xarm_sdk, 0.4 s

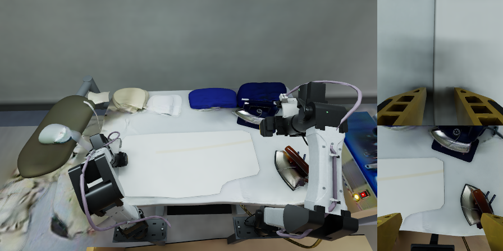R 277 -282 301, 44 1 -90, 2 -100 -1, 94. L 299 374 15, 36 1 -93, 10 -99 2, 31. Camera -100 45 887, 56 -1 -83, -2 -100 -1
right.set_servo_cartesian([276.8, -282.1, 301.1, -179.7, -26.1, 0.8])
right.set_gripper_position(850)
left.set_servo_cartesian([299.5, 374.1, 14.6, 178.5, -20.9, 6.3])
left.set_gripper_position(284)

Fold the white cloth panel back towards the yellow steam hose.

right.set_servo_cartesian([276.9, -282.1, 301.1, -179.7, -26.1, 0.9])
left.set_servo_cartesian([294.3, 375.9, 10.7, 179.3, -19.7, 5.9])
left.set_gripper_position(0)
